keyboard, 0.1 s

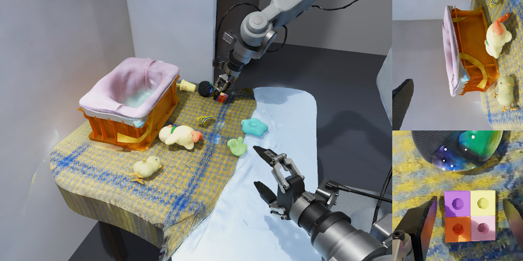R 90 577 891, -27 94 21, 60 0 80, 58. L 118 411 374, -45 16 88, 13 99 -11, 88. Camera 601, 0 65 76, 100 0 0

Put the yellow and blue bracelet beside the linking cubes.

R> a1 r19 s1 q1
